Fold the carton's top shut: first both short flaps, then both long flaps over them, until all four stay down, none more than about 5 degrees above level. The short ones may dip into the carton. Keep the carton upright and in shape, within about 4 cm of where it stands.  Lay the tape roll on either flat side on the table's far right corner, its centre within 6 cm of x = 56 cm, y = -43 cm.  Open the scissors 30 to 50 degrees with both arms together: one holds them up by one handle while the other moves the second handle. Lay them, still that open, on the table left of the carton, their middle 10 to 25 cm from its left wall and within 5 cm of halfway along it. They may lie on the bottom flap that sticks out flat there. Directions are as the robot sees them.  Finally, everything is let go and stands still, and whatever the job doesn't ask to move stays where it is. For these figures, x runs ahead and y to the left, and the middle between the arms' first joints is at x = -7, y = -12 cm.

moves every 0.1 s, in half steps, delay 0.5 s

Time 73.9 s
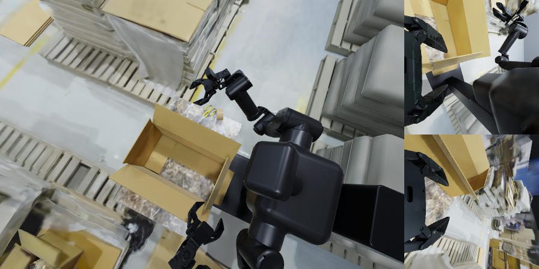C575 R466714363415544471470504595095e578709327 L514698220547571552577495437095e540650121

R406464401522480503500e422438526
R420474419524484502500e432438525
R435486439525486500500e441438520
R446490459525490500500e449440517
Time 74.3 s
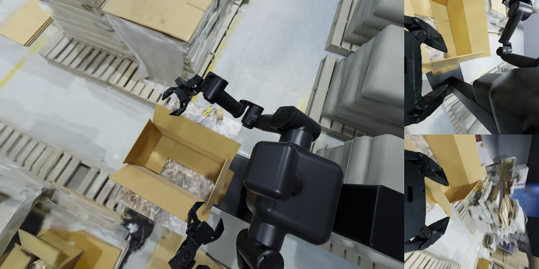C575 R434704337421541455449495586095e559701333 L514698220547571552577495437095e540650121

R456492475523494499500e458448514
R466496488518496498500e468456511
R475494496515498499500e478466510
R485496501509500501500e489480506
